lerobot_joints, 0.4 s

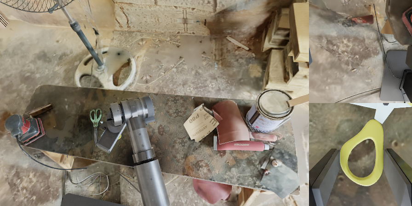R joints 139 -79 -121 -67 50 93 -46, 498 -141 40, 7 38 -92, 96 -28 -4, 36. L joints -116 -87 104 -110 -12 135 -22, 454 432 155, -1 1 -100, 4 -100 -1, 80. Camera 315 -461 727, 43 24 -87, 18 -97 -18
{"right_j1.pos": 138.7, "right_j2.pos": -78.6, "right_j3.pos": -121.2, "right_j4.pos": -67.0, "right_j5.pos": 50.2, "right_j6.pos": 92.5, "right_j7.pos": -45.9, "right_grip.pos": 44, "left_j1.pos": -116.4, "left_j2.pos": -86.7, "left_j3.pos": 104.1, "left_j4.pos": -109.5, "left_j5.pos": -12.4, "left_j6.pos": 134.6, "left_j7.pos": -22.0, "left_grip.pos": 100}

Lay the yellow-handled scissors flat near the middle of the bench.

{"right_j1.pos": 128.1, "right_j2.pos": -64.6, "right_j3.pos": -112.8, "right_j4.pos": -82.1, "right_j5.pos": 47.7, "right_j6.pos": 93.3, "right_j7.pos": -34.2, "right_grip.pos": 0, "left_j1.pos": -116.4, "left_j2.pos": -86.7, "left_j3.pos": 104.1, "left_j4.pos": -109.5, "left_j5.pos": -12.4, "left_j6.pos": 134.6, "left_j7.pos": -22.0, "left_grip.pos": 100}
